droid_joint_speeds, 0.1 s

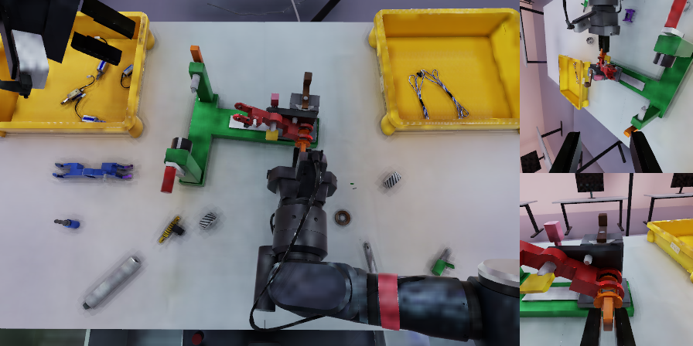R joints -37 -23 80 -87 60 87 23, 338 -76 88, 97 -9 -23, -10 -99 -4, 9. L joints -62 71 -34 -79 124 77 -111, 410 185 297, -3 -76 -65, -12 65 -75, 43. Camera 143 3 602, 29 0 -96, 1 -100 0

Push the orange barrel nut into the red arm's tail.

[0.02, -0.11, -0.03, -0.15, 0.01, -0.15, 0.47, 0.91, 0.00, 0.00, 0.00, 0.00, 0.00, 0.00, 0.00, 0.05]
